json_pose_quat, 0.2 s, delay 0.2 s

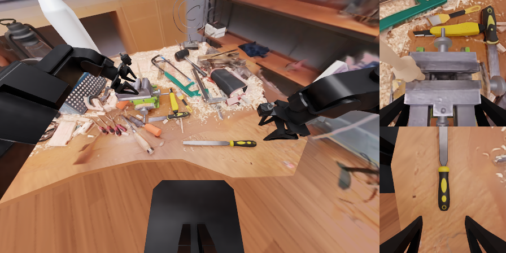R 395 -223 132, 1 27 -96, 100 -3 1, 54. L 645 277 100, 10 -63 -77, -99 -16 0, 74. Base. Camera 216 26 465, 51 0 -86, 0 -100 0
{"right": {"position": [0.395, -0.223, 0.132], "rotation": [0.093, -0.709, -0.692, -0.100], "gripper": 0.054}, "left": {"position": [0.645, 0.277, 0.100], "rotation": [0.221, 0.715, -0.611, 0.258], "gripper": 0.074}, "base": [0.000, 0.000, 0.000]}

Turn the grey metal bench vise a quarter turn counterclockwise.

{"right": {"gripper": 0.055}, "left": {"position": [0.642, 0.276, 0.121], "rotation": [0.221, 0.732, -0.593, 0.251], "gripper": 0.033}, "base": [0.000, 0.000, -0.001]}
